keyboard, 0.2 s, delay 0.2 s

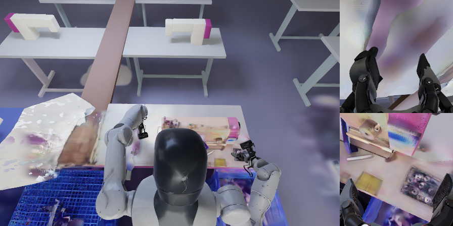R 474 1109 448, -31 57 76, 93 -1 38, 121. L -251 1195 626, -25 97 -7, -86 -25 -44, 58. Camera 1271, 1 83 55, 100 -1 0

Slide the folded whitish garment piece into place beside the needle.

L> a16 w2 i1 q8 l2 z18
